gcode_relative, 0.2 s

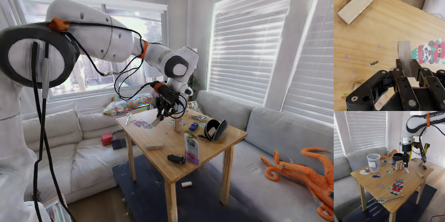R 565 46 91, -24 35 -91, -5 93 37, 25. Camera 124 -454 402, 64 66 -39, 71 -71 -2

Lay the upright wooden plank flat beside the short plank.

G91 G1 X-10.5 Y-9.2 Z-5.1 A-1.5 B6.4 C-4.9 S0.3
